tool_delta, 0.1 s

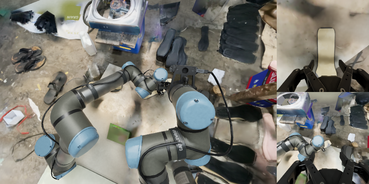R 123 560 170, 6 87 49, 99 0 -12, 88. L 84 959 246, -2 100 0, -42 0 91, 88. Camera 980, -5 97 23, 100 5 0

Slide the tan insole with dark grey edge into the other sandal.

L503500515500500500500
